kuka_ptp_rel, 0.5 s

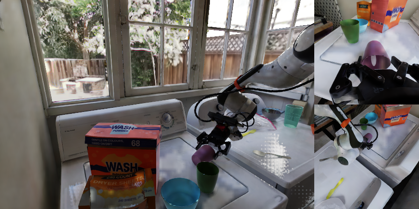R joints -38 58 23 -87 26 99 37, 548 -4 34, -29 84 -47, 95 33 1, 85. Camera 34 437 465, 88 -36 -30, -38 -93 1

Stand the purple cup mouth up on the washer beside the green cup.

PTP_REL {A1 0.15, A2 0.05, A3 -0.12, A4 0.12, A5 0.03, A6 -0.22, A7 0.04}
GRIP(40.8)
